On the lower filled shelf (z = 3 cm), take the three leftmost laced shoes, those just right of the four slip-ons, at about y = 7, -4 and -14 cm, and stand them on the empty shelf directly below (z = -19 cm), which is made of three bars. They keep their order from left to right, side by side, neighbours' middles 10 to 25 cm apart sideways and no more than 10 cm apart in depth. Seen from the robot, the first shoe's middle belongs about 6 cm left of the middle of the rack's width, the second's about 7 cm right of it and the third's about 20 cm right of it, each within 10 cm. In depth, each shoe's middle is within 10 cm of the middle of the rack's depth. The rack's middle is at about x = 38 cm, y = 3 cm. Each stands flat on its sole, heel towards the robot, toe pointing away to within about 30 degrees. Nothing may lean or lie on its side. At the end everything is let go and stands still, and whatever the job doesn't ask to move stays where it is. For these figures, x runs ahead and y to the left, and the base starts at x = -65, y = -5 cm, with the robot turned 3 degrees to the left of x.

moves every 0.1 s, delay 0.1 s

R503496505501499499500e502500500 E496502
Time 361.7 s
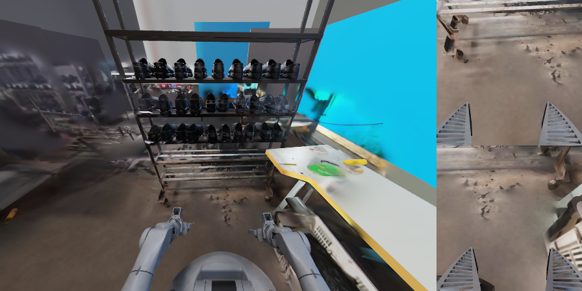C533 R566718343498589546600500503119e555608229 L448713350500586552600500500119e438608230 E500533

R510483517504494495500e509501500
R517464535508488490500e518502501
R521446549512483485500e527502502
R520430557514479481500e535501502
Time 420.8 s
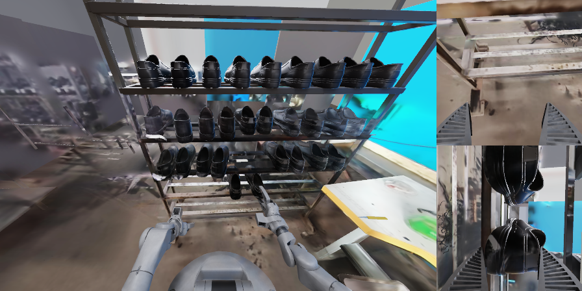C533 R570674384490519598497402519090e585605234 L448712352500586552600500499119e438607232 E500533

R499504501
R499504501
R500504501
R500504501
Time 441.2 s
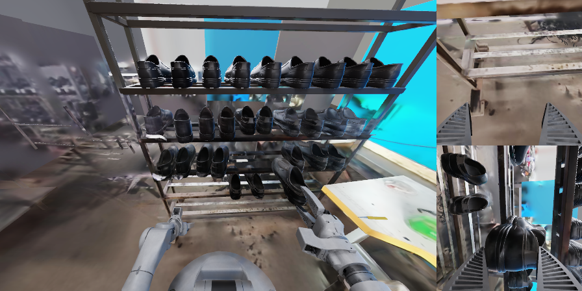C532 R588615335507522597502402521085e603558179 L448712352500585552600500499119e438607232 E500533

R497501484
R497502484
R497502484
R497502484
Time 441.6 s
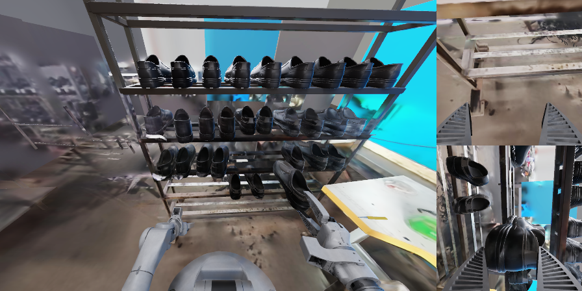C532 R588615329507521597502402521085e602553176 L448712352500585552600500499119e438607232 E500533

R497502484
R498507486
R499511487
R500514487
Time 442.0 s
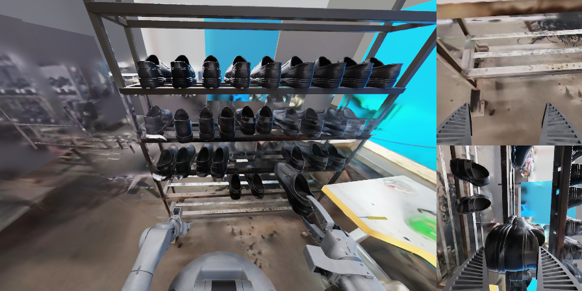C532 R588616324507521598501402521085e601550174 L448712352500585552600500499119e438607232 E500533

R500514487
R500515487
R500516487
R500515487
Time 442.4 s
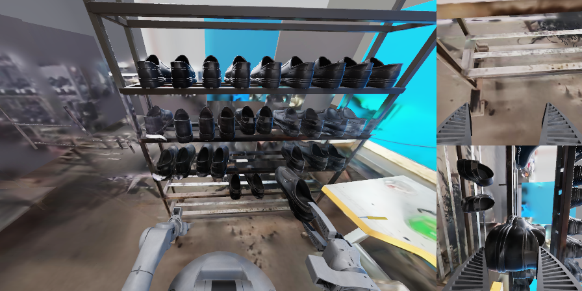C532 R589620320507521598501402521085e600549173 L448712352500585552600500499119e438607232 E500533

R500511491
R500513495499499501490
R501517497
R502518499
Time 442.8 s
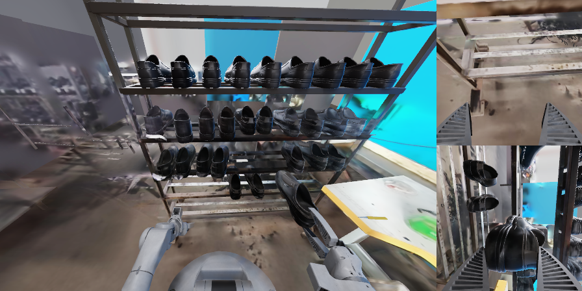C532 R589624317506521598500402521085e599550173 L448712352500585552600500499119e438607232 E500533

R501516500
R501516499
R501517499
R502517499
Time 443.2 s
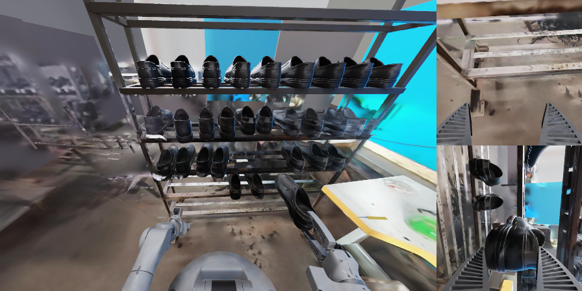C532 R591630317506521598500402521085e599553174 L448712352500585552600500499119e438607232 E500533

R502516500
R501515503500499502490
R501514506
R501514507
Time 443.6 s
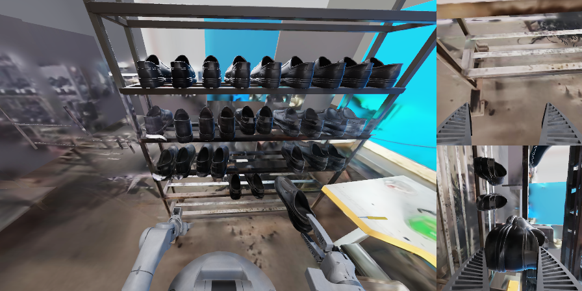C532 R592636318505521598501402521085e599558176 L448712352500585552600500499119e438607232 E500533

R501514508
R501514508
R501514508
R501515507
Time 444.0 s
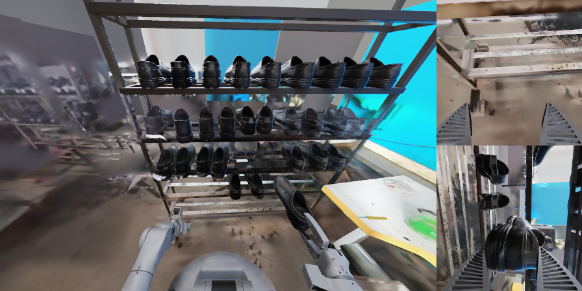C532 R593640321505521598501402521085e600563178 L448712352500585552600500499119e438607232 E500533

R500514506
R500512508
R500511511
R499510512
